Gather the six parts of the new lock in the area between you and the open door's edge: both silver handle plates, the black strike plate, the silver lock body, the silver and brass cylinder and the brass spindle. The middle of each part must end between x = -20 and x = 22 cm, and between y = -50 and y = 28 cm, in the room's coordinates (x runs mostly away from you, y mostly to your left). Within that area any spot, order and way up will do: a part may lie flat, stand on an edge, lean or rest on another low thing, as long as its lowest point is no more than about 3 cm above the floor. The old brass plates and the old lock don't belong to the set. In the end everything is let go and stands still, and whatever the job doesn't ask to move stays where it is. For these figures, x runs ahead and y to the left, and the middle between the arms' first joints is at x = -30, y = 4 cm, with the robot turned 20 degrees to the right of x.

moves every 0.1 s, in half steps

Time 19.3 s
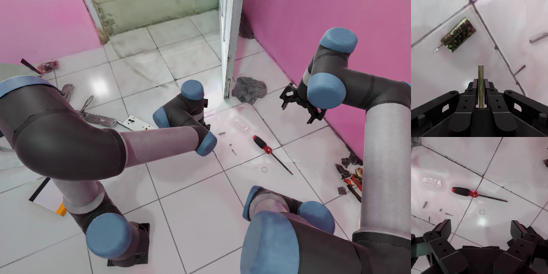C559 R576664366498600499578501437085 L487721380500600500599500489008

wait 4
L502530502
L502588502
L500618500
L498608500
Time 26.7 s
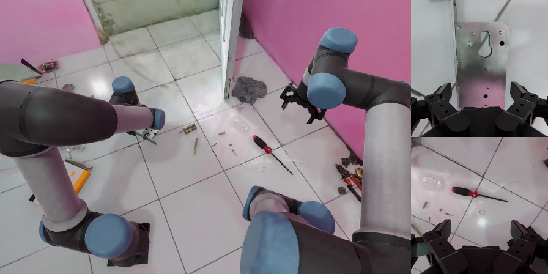C559 R576664366498600499578501437085 L420738402500600500550500586085

L500498500500500500460
L500498500500502500460
hold
L500498500500500500460
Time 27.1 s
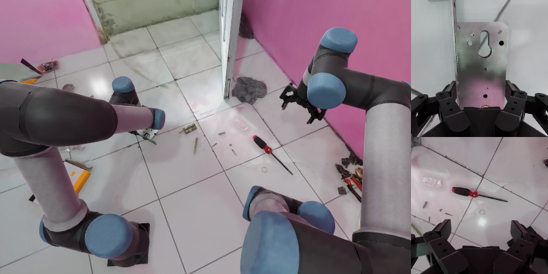C559 R576664366498600499578501437085 L420738402500600500551500586066

L500498500500500500460
L500498500500500500460
L537476487500510500460
L614432447500532500490
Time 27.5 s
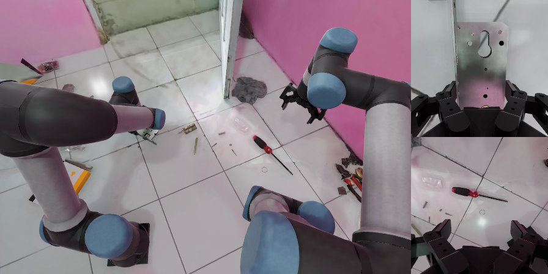C559 R576664366498600499578501437085 L422737401499600499552501586066

L681394401502554498490
L665404408502548498490
L653410403502548498490
L601440430500532500490
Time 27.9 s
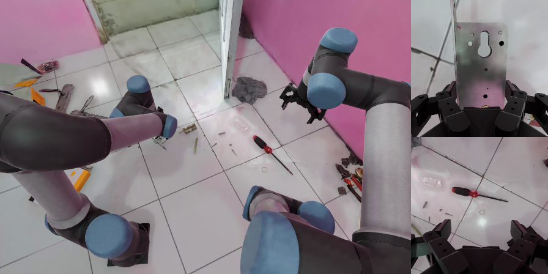C559 R576664366498600499578501437085 L441726391500600500567500574066

L563464455500520500490
L534480473500512500490
L515490487
L508494495
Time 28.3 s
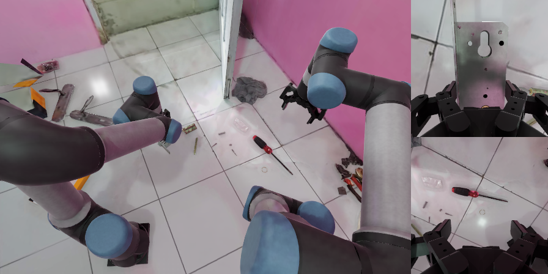C559 R576664366498600499578501437085 L447722386500600500572500569066

L502496498
hold
hold
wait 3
L500534504
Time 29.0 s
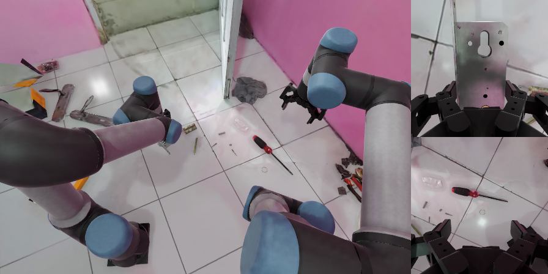C559 R576664366498600499578501437085 L447722386500600500573500569066

L500590504
L500620502
L498608500
L498578498
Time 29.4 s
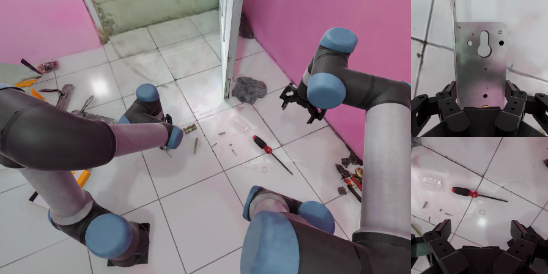C559 R576664366498600499578501437085 L447733387500600500573500569066

L498546496
L498526498
L498514498
L498508498
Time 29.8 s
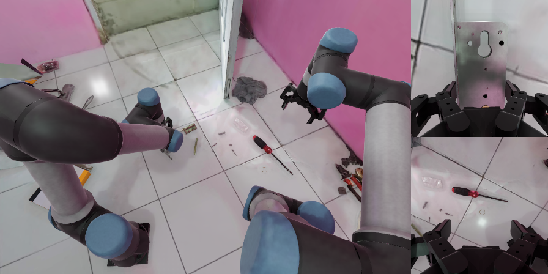C559 R576664366498600499578501437085 L447737386500600500573500569066

L498506500
hold
hold
hold
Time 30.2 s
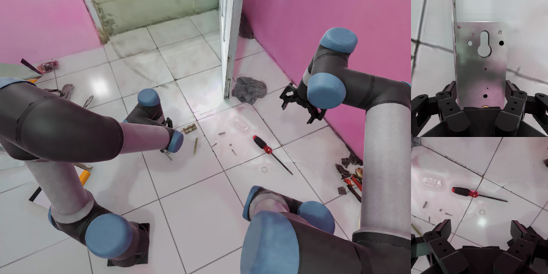C559 R576664366498600499578501437085 L447737386500600500573500569066

hold
hold
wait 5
L502496500500500500519
L502496500500500500519
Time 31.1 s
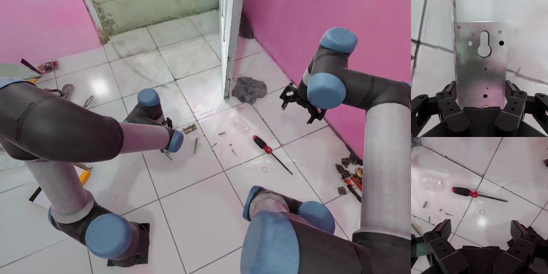C559 R576664366498600499578501437085 L447737386500600500573500569066

L502498500500500500519
L502498500502500500519
L500498500502500500518
L500500500
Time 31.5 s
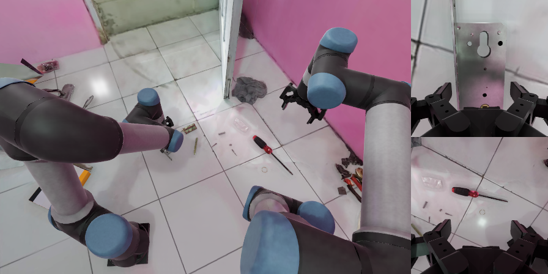C559 R576664366498600499578501437085 L447737387500600500572500569084

hold
hold
L500504498
hold
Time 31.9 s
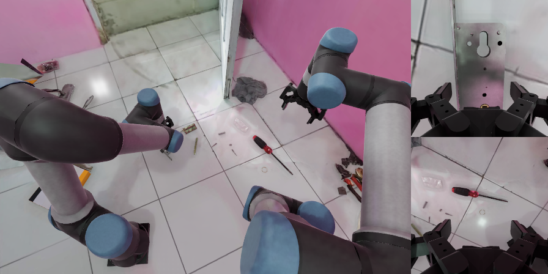C559 R576664366498600499578501437085 L447737387500600501573499569084

hold
L491500507498498500500
L463490533498490500500
L419478571498480500500
L364462609498468500500
L303446638500458500500
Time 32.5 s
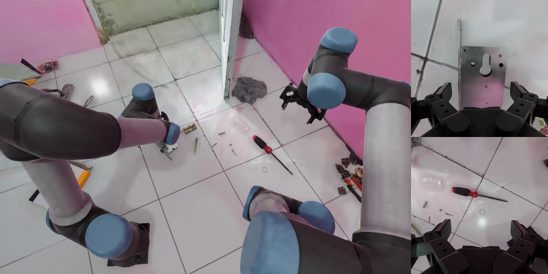C559 R576664366498600499578501437085 L439735394500600500568500574084

L327454616500464500500
L279444618500458500500
L234434612500454500500
L278446584498462500500
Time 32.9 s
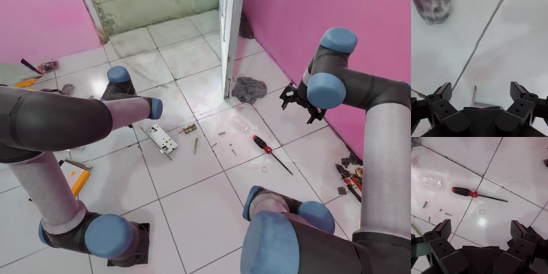C559 R576664366498600499578501437085 L414728408500600501554500584084

L235436574498458500500
L301452546498468500500
L268446535500464500500
L253442520500464500500
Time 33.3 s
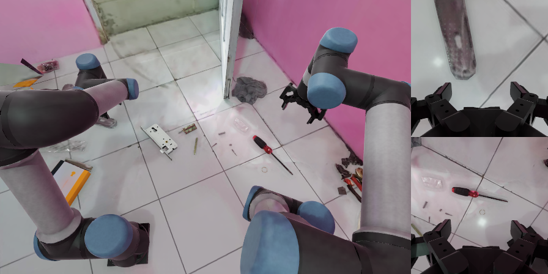C559 R576664366498600499578501437085 L387721416500600500541500591084

L298454510500470500500
L305456500500472500500
L345466495500478500500
L391476493500486498500
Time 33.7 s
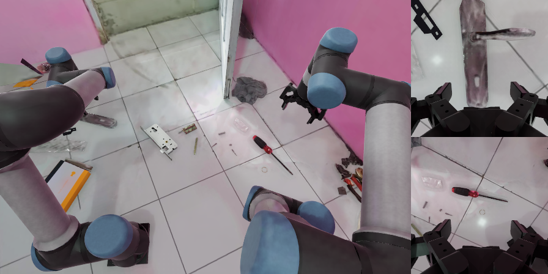C559 R576664366498600499578501437085 L364716416499600500530500596084

L429486494500490498500
L459492495
L478498498
L488500499
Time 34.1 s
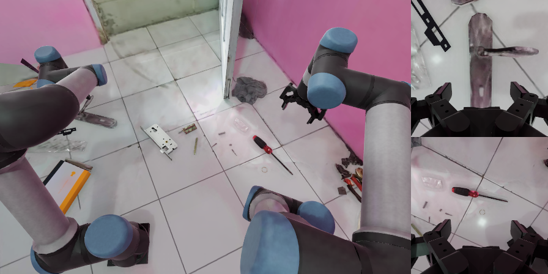C559 R576664366498600499578501437085 L358714416500600500527500596084

L492500501
L496500500
hold
hold
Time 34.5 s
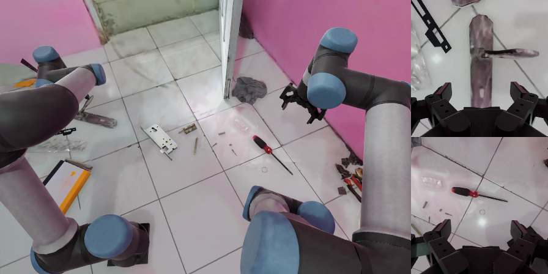C559 R576664366498600499578501437085 L357714416500600500526500596084

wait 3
L500530504
L500594506
L500656506
L500672502
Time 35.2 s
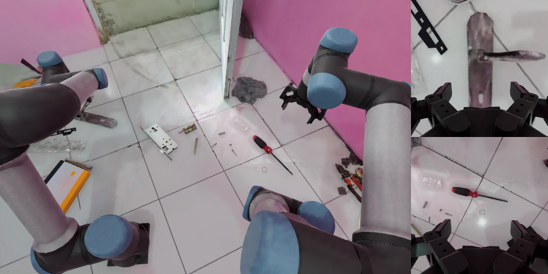C559 R576664366498600499578501437085 L357720417500600500526500597084

L502638500
L502594496
L502552496
L502528496
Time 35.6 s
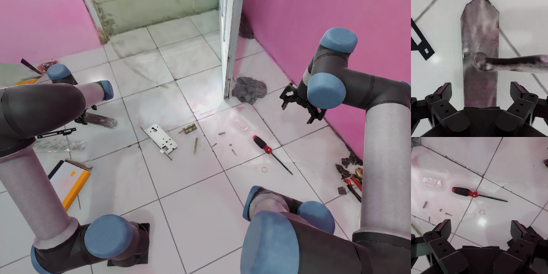C559 R576664366498600499578501437085 L357736417500600500526499597084

L502514498
L502508498
L502504498
hold
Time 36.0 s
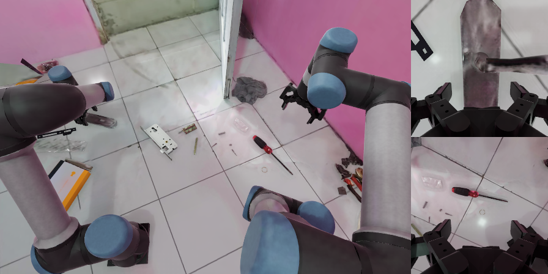C559 R576664366498600499578501437085 L357737416500600500526500597084

hold
hold
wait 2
L500498502500502502460
L500498502500502502460
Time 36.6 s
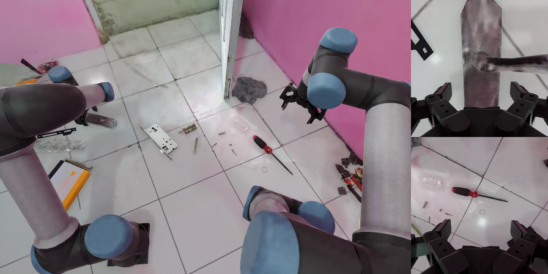C559 R576664366498600499578501437085 L357738416500600500526500596084

L500498502500502500460
hold
L500498500500500500460
L500498500500500500460
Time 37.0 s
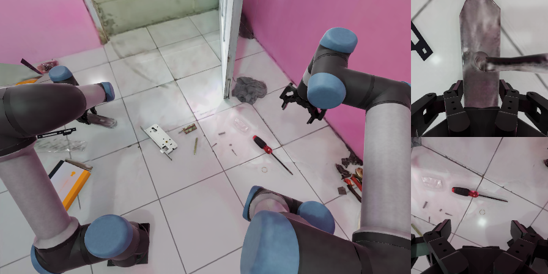C559 R576664366498600499578501437085 L357738416500600500527500596051

L500498500500500500460
L500498500500500500460
L515490493500502500460
L558470473500508500490
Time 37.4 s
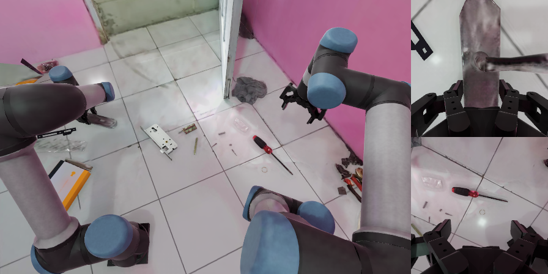C559 R576664366498600499578501437085 L358737416500600500527500596051

L616444440500518500490
L676420395500528500490
L718408346500536500490
L680426367500530500490
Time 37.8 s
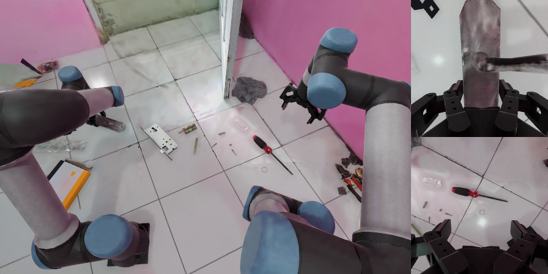C559 R576664366498600499578501437085 L372731408500600499535500594051

L685436332502534500490
L673452309502536500490
L632466343502530500490
L623478330502530500490
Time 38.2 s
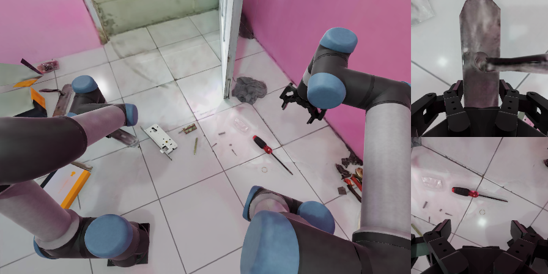C559 R576664366498600499578501437085 L396722386500600500550500587051

L599492339502528500490
L577498363500524500490
L552502401500516500490
L531502439500510500490
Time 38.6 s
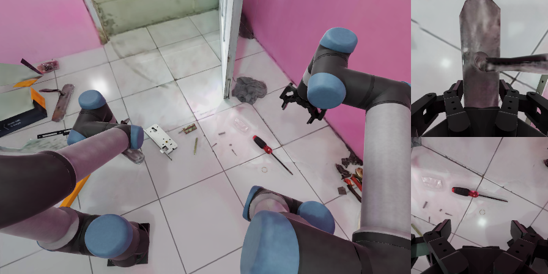C559 R576664366498600499578501437085 L406722369500600500558500581051

L515502467
L507502483
L503500492
hold
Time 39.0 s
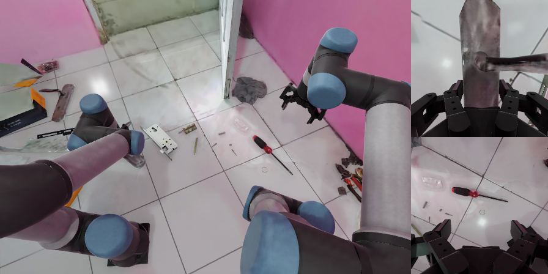C559 R576664366498600499578501437085 L408722366500600500559500580051

hold
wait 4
L500520504
L500562506
L500602502
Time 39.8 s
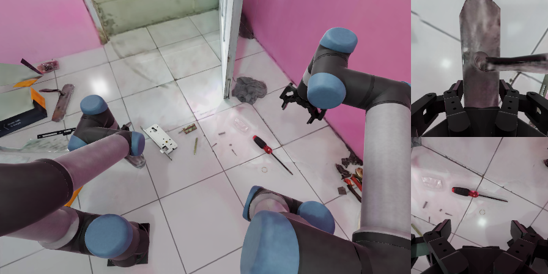C559 R576664366498600499578501437085 L408724366500600500559500580051

L500612498
L500590496
L498562496
L498536496
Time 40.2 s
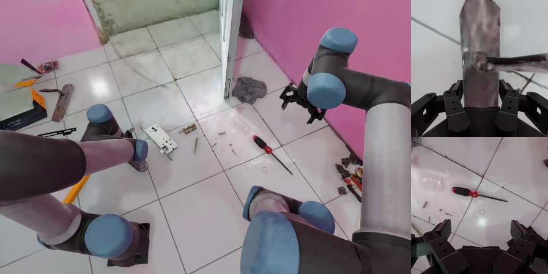C559 R576664366498600499578501437085 L408735366500600500559500580051

L500520496
L500510498
L500506498
L500504498
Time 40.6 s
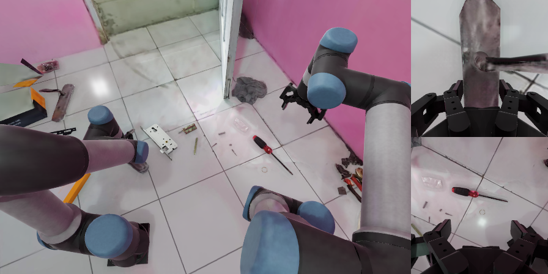C559 R576664366498600499578501437085 L408737366500600500559500580051

hold
hold
L500500500500500500529
L500498500500500500529
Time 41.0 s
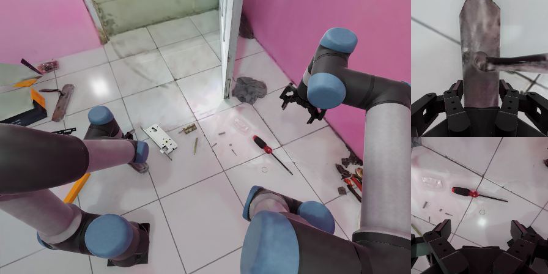C559 R576664366498600499578501437085 L408737366500600500559500580051

L500486500500500500529
L500474500500500500529
L500462500500500500526
L500454502502500500511
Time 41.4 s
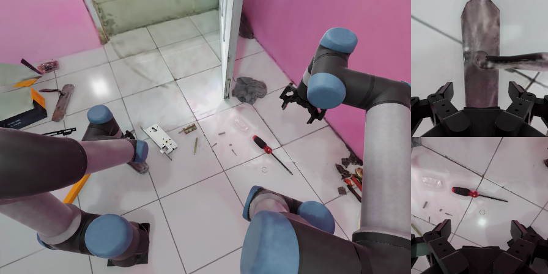C559 R576664366498600499578501437085 L408735366500600499559501580080

L500450502
L500448504
L500446504
L500446504
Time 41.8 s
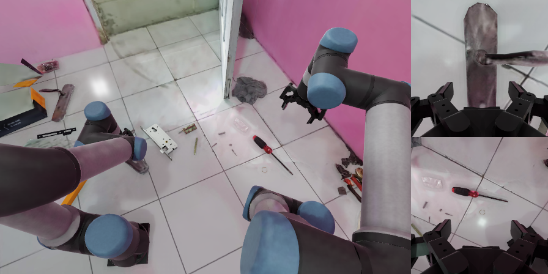C559 R576664366498600499578501437085 L408730366500600500559500580080

L500446504
L500444504
L500456504
L500468504
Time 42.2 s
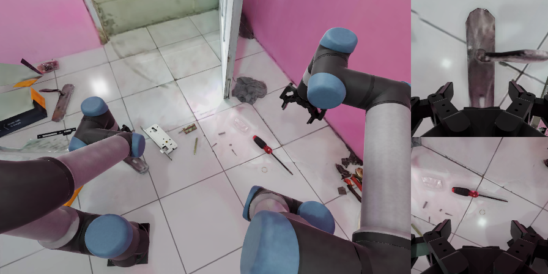C559 R576664366498600499578501437085 L408724366500600500559500580080

L500480504
L500488504
L500492502
L500496502
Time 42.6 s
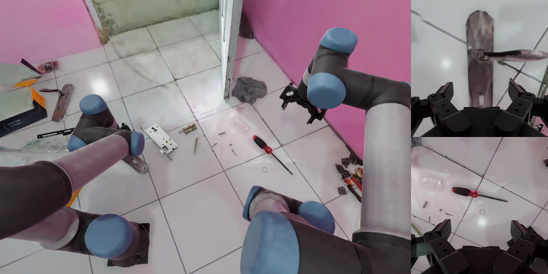C559 R576664366498600499578501437085 L408722366500600500559500580080

hold
hold
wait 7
L491500507498496500500
L469492533498484500500
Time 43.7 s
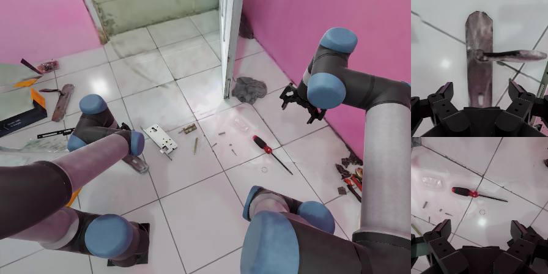C559 R576664366498600499578501437085 L408722366500600500559500581080

L429482570498468500500
L377474610500448500500
L317470641500430500500
L339476617500442500500
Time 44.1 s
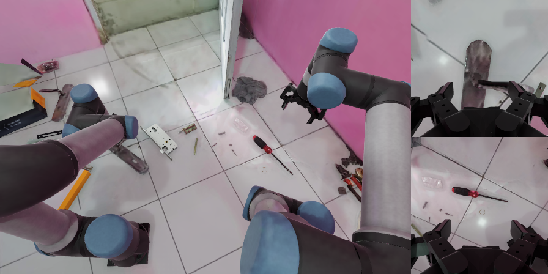C559 R576664366498600499578501437085 L396719378500600500544500590080

L289480621500432500500
L244488613500424500500
L284492588500438500500
L243498575500430500500
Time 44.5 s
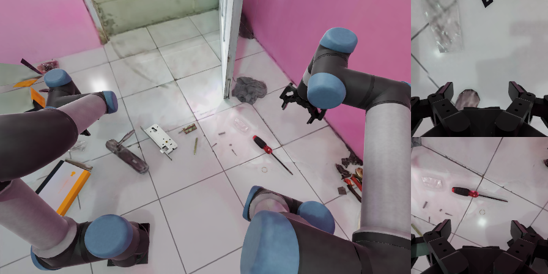C559 R576664366498600499578501437085 L374718390500600500520500598080

L305502548500448500500
L272508535500442500500
L255514520500440500500
L254516506500440500500
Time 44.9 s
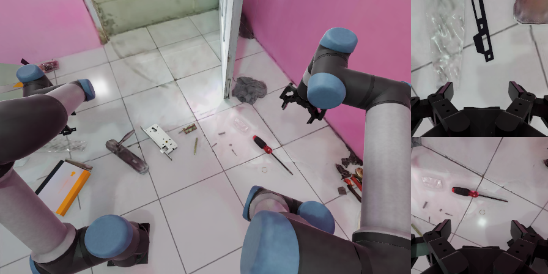C559 R576664366498600499578501437085 L344719397500600500493500600080

L289516497500450500500
L351512492500466500500
L409508491500480500500
L449502494500488500500
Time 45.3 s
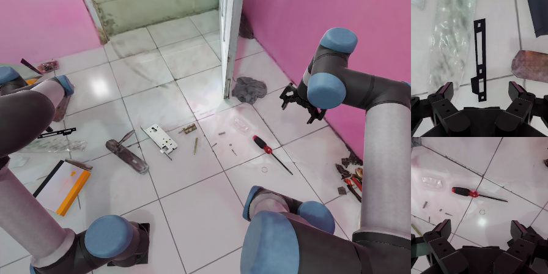C559 R576664366498600499578501437085 L324721396500600500477500597080

L474500496
L486498497
L492498499
L496498498
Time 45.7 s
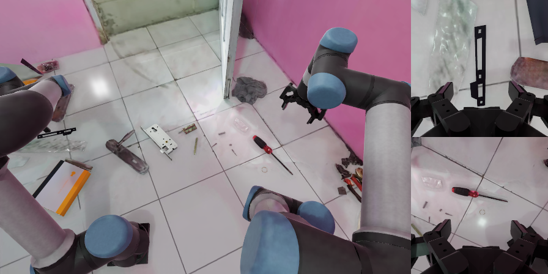C559 R576664366498600499578501437085 L322721396500600500475500597080

hold
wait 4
L500530504
L498584506
L499612508
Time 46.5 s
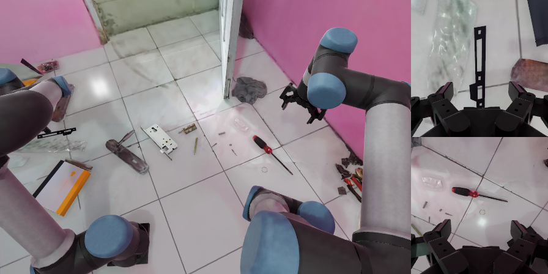C559 R576664366498600499578501437085 L321724396500600500474500597080

L498602506
L500574502
L502544500
L502524500
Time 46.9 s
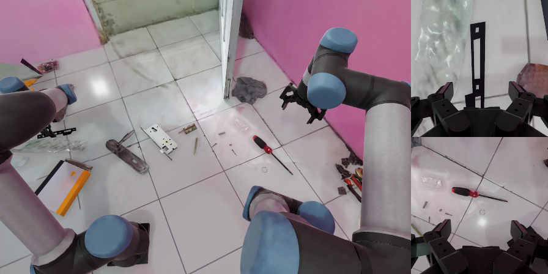C559 R576664366498600499578501437085 L321733397500600500474500597080

L502514500
L502508500
L502506500
L502504500
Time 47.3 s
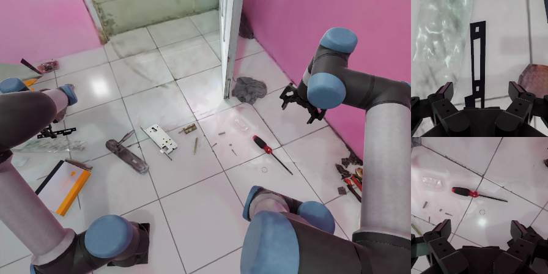C559 R576664366498600499578501437085 L321735397500600500474500597080

hold
hold
hold
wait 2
L502498500500500500460
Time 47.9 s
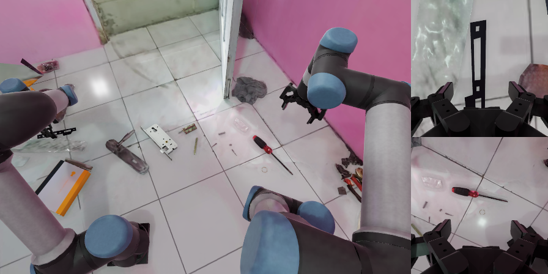C559 R576664366498600499578501437085 L321735397500600500474500597080

L502498500500500500460
L500498500500500500460
hold
L500496500500500500463
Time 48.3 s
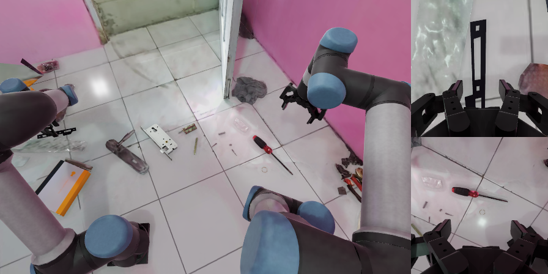C559 R576664366498600499578501437085 L321735397500600500474500597047

L500496500500500500479
L500496500500500500492
L500496500500500500492
L498498500
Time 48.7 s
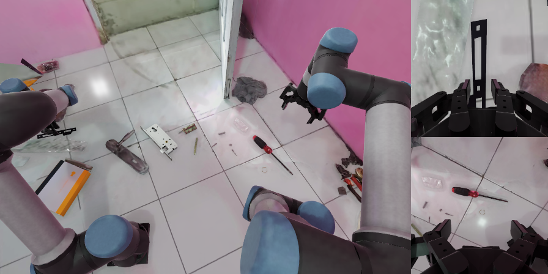C559 R576664366498600499578501437085 L321735397500600499474501597032

L498500500
L498504502
L498506502
L498508502
L498510502
L498512500
L500514500
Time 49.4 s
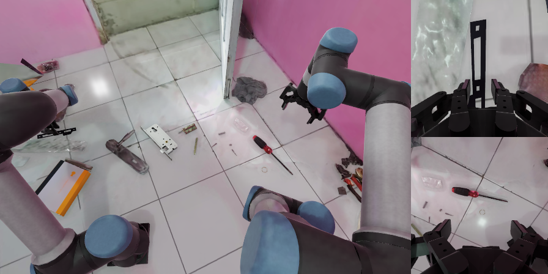C559 R576664366498600499578501437085 L321735397500600500474500597032

L500514500
L500514498
L500512498
L500512498
L500512498
L500510498
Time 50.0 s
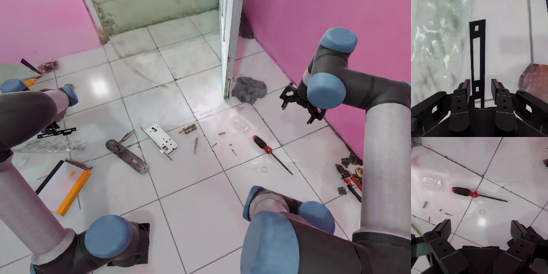C559 R576664366498600499578501437085 L321736397500600500474500597032

L500510498
L500508498
L500504498
hold
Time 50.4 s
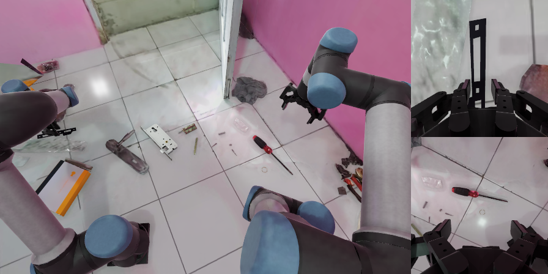C559 R576664366498600499578501437085 L321737397500600500474500597032

hold
L500498500500500500468
L500498500500500500468
L500498500500500500468
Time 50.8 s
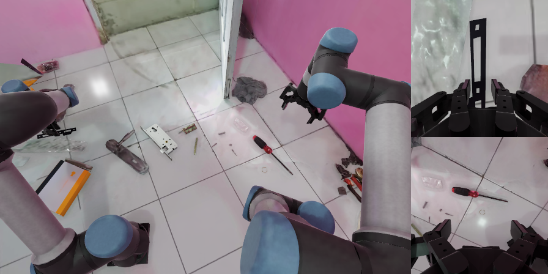C559 R576664366498600499578501437085 L321737397500600500474500597027

hold
L500498500500500500479
L500498500500500500479
L510494503500502500479
L541486517500504500490
